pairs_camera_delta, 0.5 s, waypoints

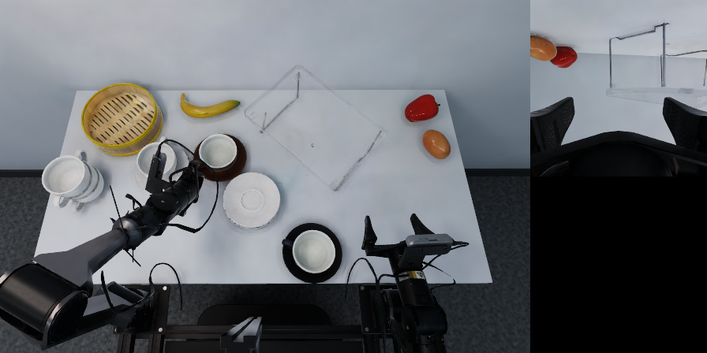R 291 103 753, -2 -76 64, -100 5 2, 100. L -176 9 855, 18 -30 94, -32 88 34, 23. Camera 881, 0 -37 -93

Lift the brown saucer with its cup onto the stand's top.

R: position x=+0 y=+0 z=+0 rotation rx=+0.0 ry=+0.1 rz=+0.0 grip=+1 | L: position x=+1 y=+22 z=+32 rotation rx=+6.6 ry=+7.1 rz=-1.5 grip=-1
